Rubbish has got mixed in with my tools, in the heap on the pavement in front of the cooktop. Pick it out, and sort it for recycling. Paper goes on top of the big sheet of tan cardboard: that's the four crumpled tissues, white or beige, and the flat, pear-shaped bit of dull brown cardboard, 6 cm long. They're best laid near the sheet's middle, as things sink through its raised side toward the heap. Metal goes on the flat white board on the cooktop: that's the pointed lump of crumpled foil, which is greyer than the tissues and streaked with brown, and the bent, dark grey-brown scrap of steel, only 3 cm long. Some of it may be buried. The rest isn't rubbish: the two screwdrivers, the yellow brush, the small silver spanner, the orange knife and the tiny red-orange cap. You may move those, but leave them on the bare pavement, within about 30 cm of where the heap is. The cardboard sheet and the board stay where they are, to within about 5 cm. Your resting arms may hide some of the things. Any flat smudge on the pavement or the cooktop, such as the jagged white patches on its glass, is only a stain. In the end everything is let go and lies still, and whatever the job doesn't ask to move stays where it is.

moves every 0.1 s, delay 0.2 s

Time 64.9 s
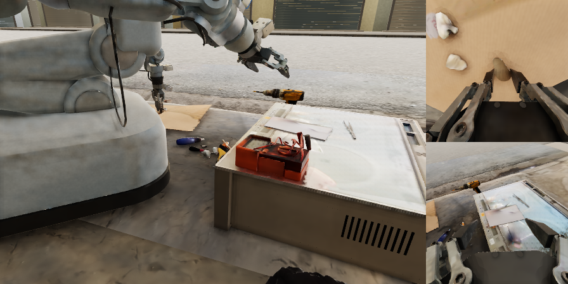C523 R540536447560558555567502426102e409484378 L426619623500600500558500419034e381465612

L498505500499500500516
L498502500500500500513
L498501499
L499501498
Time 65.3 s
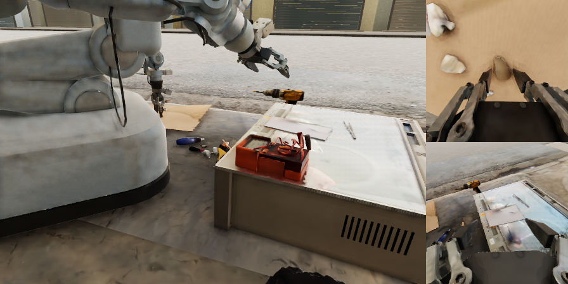C523 R540536447560558555567502426102e409484378 L425623625500600500559500419048e382468611

L498501498
L499501499
hold
hold
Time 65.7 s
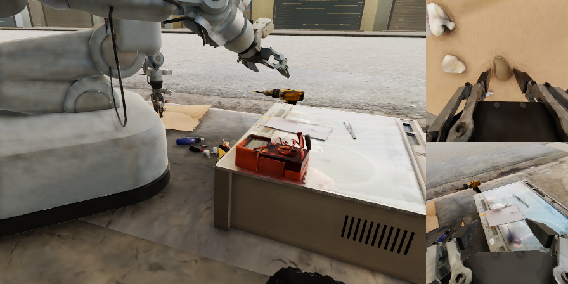C523 R540536447560558555567502426102e409484378 L425623625500600500559500419050e381468611

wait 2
L499490500
L500481499
L507465491500503500500
L517455480499506500500
L534460463499510499500
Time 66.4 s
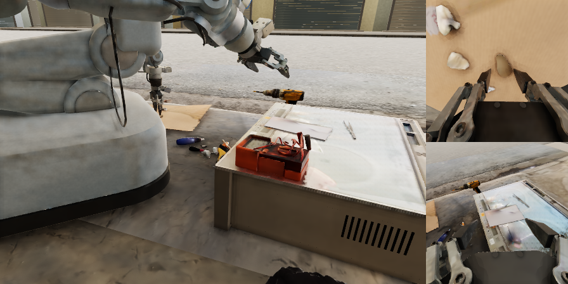C523 R540536447560558555567502426102e409484378 L424618624499600501558501419050e381464612

L544470451499513498500
L549482440498516498500
L549489442499517498500
L550495440499518498500
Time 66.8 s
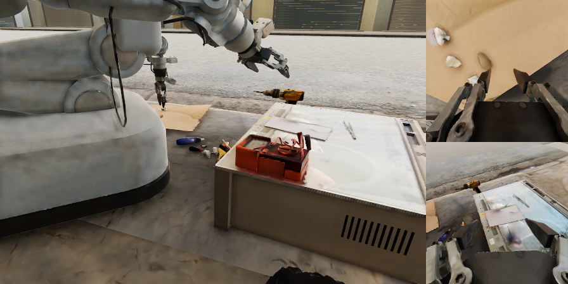C523 R540536447560558555567502426102e409484378 L434605610498600501545502411050e380459613

L549497442499519498500
L549498442499520498500
L546498443499521499500
L546498444499521500500e567514513
